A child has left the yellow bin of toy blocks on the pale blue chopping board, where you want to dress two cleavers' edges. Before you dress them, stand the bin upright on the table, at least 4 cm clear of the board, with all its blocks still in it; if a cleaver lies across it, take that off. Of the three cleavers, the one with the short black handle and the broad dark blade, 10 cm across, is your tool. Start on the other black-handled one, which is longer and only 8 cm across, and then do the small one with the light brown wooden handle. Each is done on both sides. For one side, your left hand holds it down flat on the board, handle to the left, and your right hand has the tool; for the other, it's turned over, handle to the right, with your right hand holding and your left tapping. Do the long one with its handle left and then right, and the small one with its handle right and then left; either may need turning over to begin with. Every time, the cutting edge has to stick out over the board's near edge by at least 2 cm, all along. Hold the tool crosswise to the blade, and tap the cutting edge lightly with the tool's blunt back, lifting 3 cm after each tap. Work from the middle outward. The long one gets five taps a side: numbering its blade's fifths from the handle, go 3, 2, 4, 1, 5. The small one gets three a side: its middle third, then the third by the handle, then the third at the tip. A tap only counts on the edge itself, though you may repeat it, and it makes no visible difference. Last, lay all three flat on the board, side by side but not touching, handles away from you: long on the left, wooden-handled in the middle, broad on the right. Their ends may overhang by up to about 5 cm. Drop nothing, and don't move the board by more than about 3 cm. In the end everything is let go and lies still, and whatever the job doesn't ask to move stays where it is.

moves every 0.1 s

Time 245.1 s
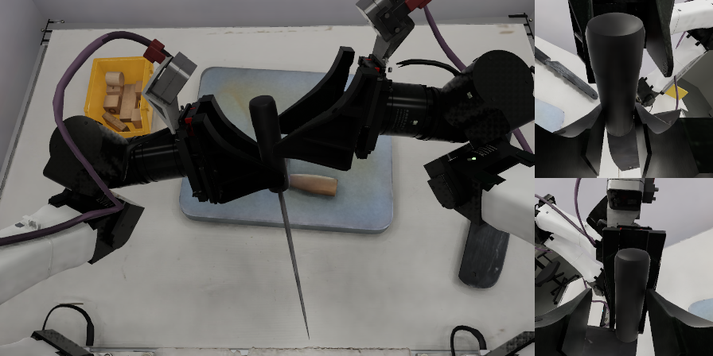C565 R500601307401486503495554584056 L503611304598483503493447416031

R488506508
R489504507
R490502506
R490502506
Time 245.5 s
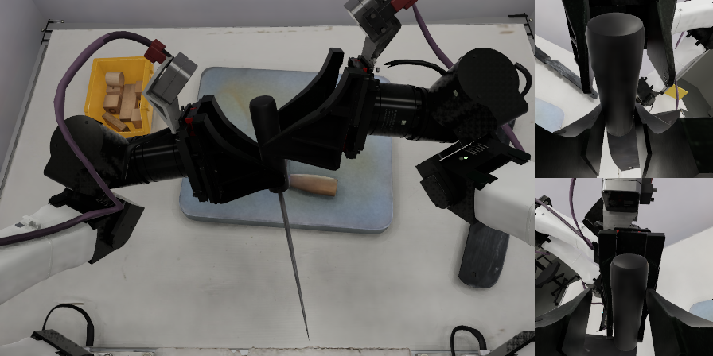C565 R497602307401486504496555583056 L503612304599483503494446416031

R492502506
R494503506
R496503505
R497503505
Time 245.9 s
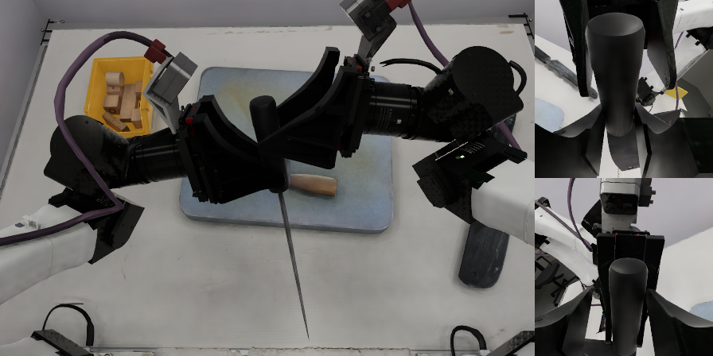C565 R496602307401486504496555583056 L503612304599483503494446416031

R497503505
R497502504
R498501502
hold
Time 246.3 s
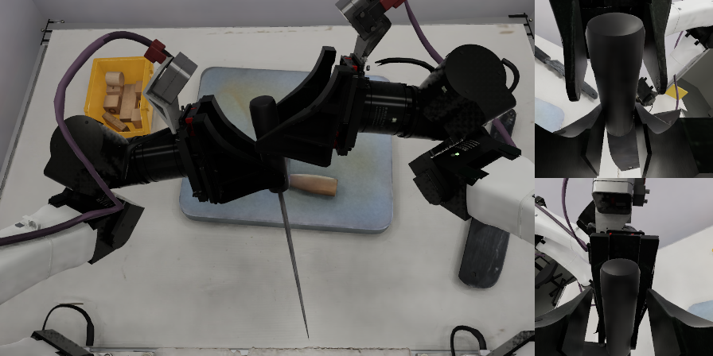C565 R496603309401487505497555584056 L503612304599483503494446416031

R500498499
R501498500
hold
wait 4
R500499499501500500460
